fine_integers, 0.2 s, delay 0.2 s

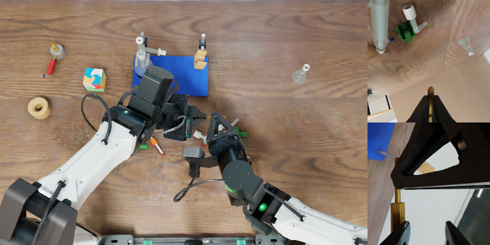R 282 -51 195, 96 21 -18, 10 33 94, 32. L 301 -17 160, 21 -74 -64, 91 -8 40, 5. Camera 31 33 906, 32 -1 -95, -1 -100 1
28196,-5116,19540,9373,16291,10582,3152,30138,-1743,15996,18204,13904,-3942,470

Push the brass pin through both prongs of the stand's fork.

25928,-5540,20301,9380,16212,10776,3108,30286,-1547,15788,18237,14067,-3829,0
